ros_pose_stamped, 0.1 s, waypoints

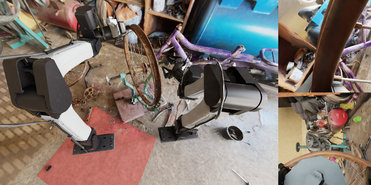R 374 -216 380, 89 45 5, 3 4 -100, 90. L 446 -20 546, 32 -95 0, -59 -19 -78, 14. Camera -60 -3 790, 51 -6 -86, -12 -99 0
right_pose: {position: {x: 0.3739, y: -0.2159, z: 0.3802}, orientation: {x: -0.584, y: 0.368, z: -0.370, w: 0.622}}
right_gripper: {position: 0.0897}
left_pose: {position: {x: 0.4461, y: -0.0198, z: 0.5465}, orientation: {x: 0.338, y: -0.623, z: 0.695, w: 0.123}}
left_gripper: {position: 0.0144}

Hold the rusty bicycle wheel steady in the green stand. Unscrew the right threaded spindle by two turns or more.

right_pose: {position: {x: 0.3751, y: -0.2158, z: 0.3899}, orientation: {x: -0.577, y: 0.354, z: -0.382, w: 0.629}}
right_gripper: {position: 0.0904}
left_pose: {position: {x: 0.4461, y: -0.0197, z: 0.5465}, orientation: {x: 0.343, y: -0.621, z: 0.694, w: 0.122}}
left_gripper: {position: 0.0004}
